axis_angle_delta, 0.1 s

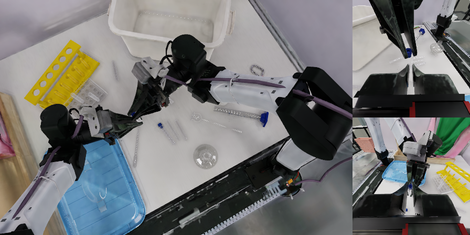R 309 13 189, -18 98 -1, 98 18 -3, 11. L 304 17 120, -17 -98 -9, -99 17 2, 10. Camera 141 -27 741, 19 -9 -98, -47 -88 -1

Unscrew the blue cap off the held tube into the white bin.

right position: 0.9 -0.8 2.3; rotation: -0.21 0.04 -0.98 2.7; gripper: 0.0
left position: 1.1 0.9 -1.0; rotation: 0.03 0.02 1.00 3.6; gripper: 0.0
